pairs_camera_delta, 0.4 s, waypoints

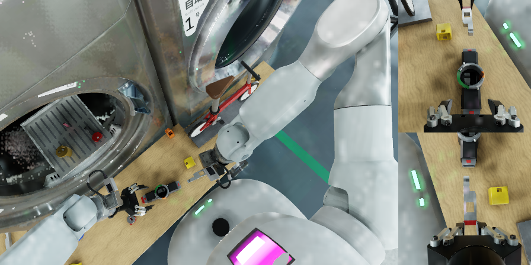R 39 141 892, -16 37 91, -42 -86 28, 24. L -187 241 880, 46 8 88, 39 88 -28, 68. Camera 1180, 0 -31 -95

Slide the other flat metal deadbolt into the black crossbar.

R: position x=-10 y=+10 z=+8 rotation rx=+0.2 ry=+0.6 rz=+0.8 grip=-16 | L: position x=+6 y=-2 z=+9 rotation rx=+0.2 ry=+0.5 rz=-0.1 grip=-48
